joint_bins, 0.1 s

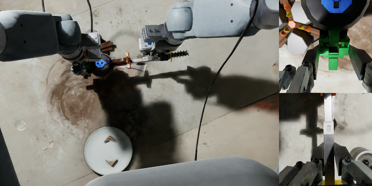R joints 22 72 -112 74 65 -15 -22, 459 -77 121, 0 24 -97, 100 0 0, 15. L joints -30 -75 124 -78 -69 22 21, 457 172 131, 0 0 -100, -100 -1 0, 42. Camera 117 19 1204, 20 -3 -98, -14 -99 0

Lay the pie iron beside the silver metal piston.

128 129 128 126 128 129 126 0 129 129 126 130 130 129 130 0
